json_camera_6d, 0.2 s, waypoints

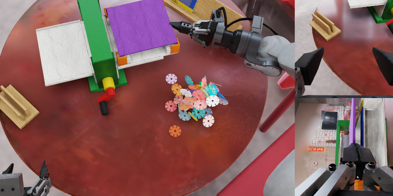R 72 -209 1019, -95 -29 14, 1 40 92, 4. L -274 155 826, -8 -56 83, 100 -8 4, 74. Camera 971, 0 -41 -91
{"right": {"position": [0.072, -0.209, 1.019], "rotation": [0.324, -0.869, 0.373, 0.011, 0.398, 0.917], "gripper": 0.004}, "left": {"position": [-0.274, 0.155, 0.826], "rotation": [-0.044, -0.826, -0.561, 0.996, -0.079, 0.038], "gripper": 0.074}}

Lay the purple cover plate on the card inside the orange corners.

{"right": {"position": [0.072, -0.208, 1.023], "rotation": [0.326, -0.869, 0.374, 0.008, 0.398, 0.918], "gripper": 0.000}, "left": {"position": [-0.274, 0.155, 0.826], "rotation": [-0.044, -0.827, -0.561, 0.996, -0.079, 0.038], "gripper": 0.074}}
